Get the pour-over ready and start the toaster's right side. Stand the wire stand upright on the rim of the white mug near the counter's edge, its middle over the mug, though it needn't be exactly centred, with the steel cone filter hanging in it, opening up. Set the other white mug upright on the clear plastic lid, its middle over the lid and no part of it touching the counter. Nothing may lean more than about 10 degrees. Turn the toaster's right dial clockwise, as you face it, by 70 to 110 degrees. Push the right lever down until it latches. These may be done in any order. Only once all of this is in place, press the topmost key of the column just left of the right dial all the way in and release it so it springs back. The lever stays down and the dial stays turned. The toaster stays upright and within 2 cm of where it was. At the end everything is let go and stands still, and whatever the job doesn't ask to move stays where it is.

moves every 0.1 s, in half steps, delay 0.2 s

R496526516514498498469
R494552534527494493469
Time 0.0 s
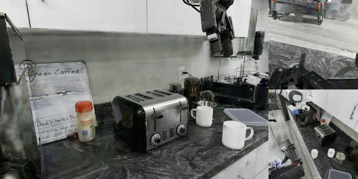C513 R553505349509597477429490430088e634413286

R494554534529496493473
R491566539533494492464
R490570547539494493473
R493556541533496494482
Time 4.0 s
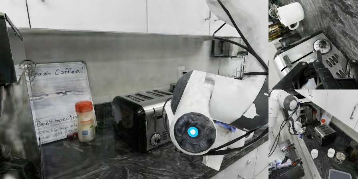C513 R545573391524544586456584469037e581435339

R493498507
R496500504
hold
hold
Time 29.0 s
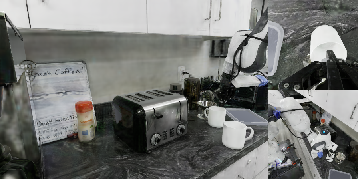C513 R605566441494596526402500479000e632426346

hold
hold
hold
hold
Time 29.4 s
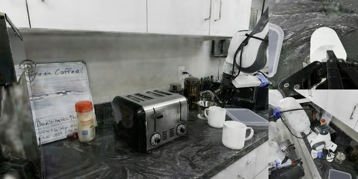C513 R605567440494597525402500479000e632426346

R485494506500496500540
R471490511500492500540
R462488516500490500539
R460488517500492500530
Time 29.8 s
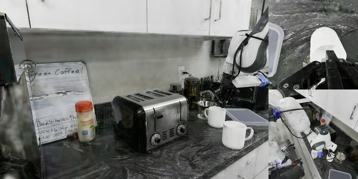C513 R604566440494597526402500478011e631426346

R466490518498492500522
R472492519498494500513
R476494517498494500505
R478494518
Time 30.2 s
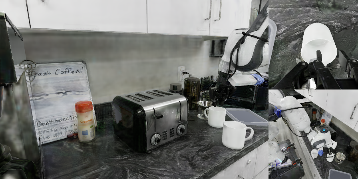C513 R599564441492596526404500474042e631425346

R478496518498496498500
R478498518498496498500
R482500516
R488502515
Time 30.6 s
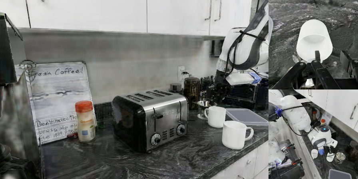C513 R597563442492596526404500471042e630425346

R492502513
R497504512
R495504511
R495506509
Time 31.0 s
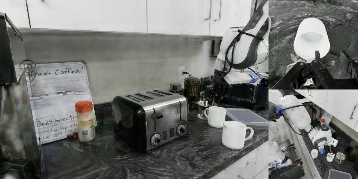C513 R596563443492596526404500471042e630425346

R493508505
R496508504
R498506502
hold
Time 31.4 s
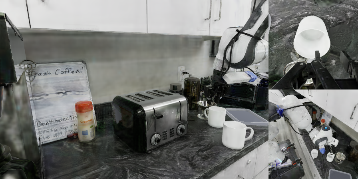C513 R595563444493596525404500471042e630426347

hold
R502496498
R502496498
R502496498
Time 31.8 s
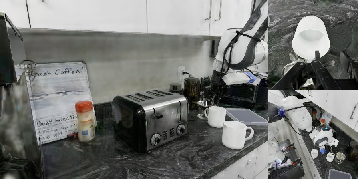C513 R595564444492597525405500470042e630427348

R502496498
R502496498
R502496498
R502496498
R502496498
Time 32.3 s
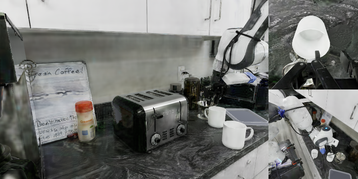C513 R595564444492597525404500470042e630427348

R502496498
R500496498
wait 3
R500500496
R500502496
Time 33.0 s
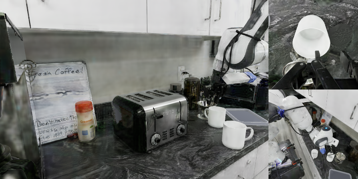C513 R595563445492596525404500471042e630427348

R500502496
R498530496
R498560496498498502500
R496578498
R492590503
R487580509
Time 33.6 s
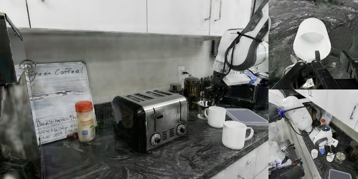C513 R596567443494597524405501470042e630428349

R486566514
R488544521
R489526525
R491516523502500500460
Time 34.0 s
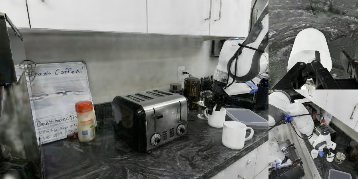C513 R595576441492597523405500470042e629431354

R493514523502500500460
R494514519502500500461
R496516518502498500470
R494514515502498502479
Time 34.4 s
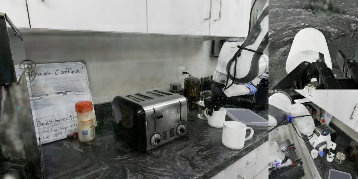C513 R595576442493597524405500470021e629432355

R495512511502500502488
R497512506500500502494
R498512502500500502493
R498512500500500502493
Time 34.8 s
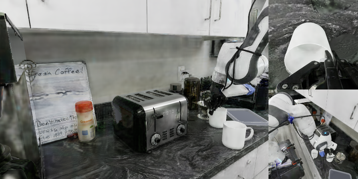C513 R595577444493597525405500470006e628433356

R498512498
R498512496
R498512496
R499512494
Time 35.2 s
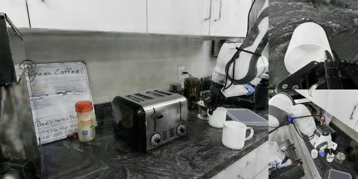C513 R595577444492596525405500470006e629433356

R516476484
R533440474498502502493
R562430473498506500493
R590422474498508498493
R602424474499508494493
R604430476499508494493
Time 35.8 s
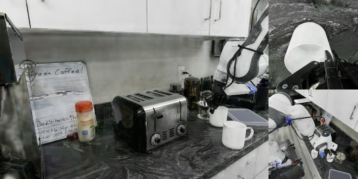C513 R599574445490596525404497473006e633432354

R603436480497508494493
R597444481497508494493
R595452495497508494493
R592458509496508496493
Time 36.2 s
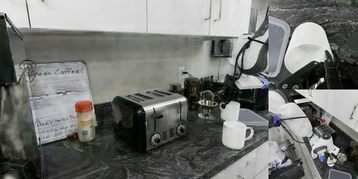C513 R614568446492596526402498479006e638429349

R584460518496508496493
R576464537496508496493e507496491
R568470552498508498493
R561478562498508498493
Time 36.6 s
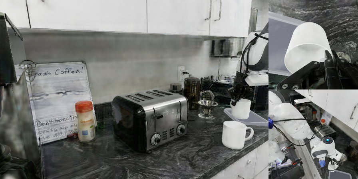C513 R627566448495596526401499486006e642429348

R560486569498508498493
R558490573496506500493
R550492570496506500493
R538488557
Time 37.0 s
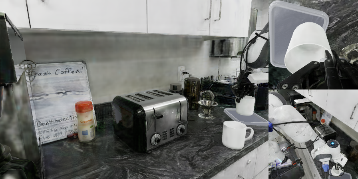C513 R637566457497596526400500492006e645432351

R527496543498502500493
R518502532
R513506524
R512504520498500500493
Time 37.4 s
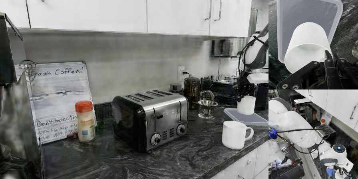C513 R642569465498596526400499495006e647437355

R512498518
R512492516
R510488515
R510486515
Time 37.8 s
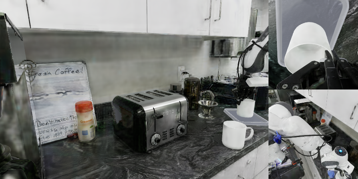C513 R643573467498597525400499496006e648441358

R510486515
R509482513
R507478509
R505474507
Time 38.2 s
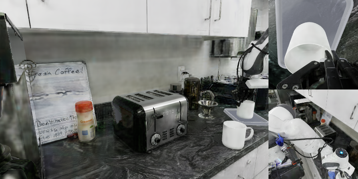C513 R644575468497597525400498497006e648443360

R505472505
R506472503
R506472503
R504474500
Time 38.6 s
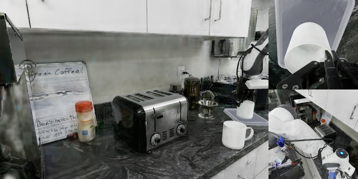C513 R644575469497597526400498496006e649443360

R502478496
R501482492
R499486492
R495492491
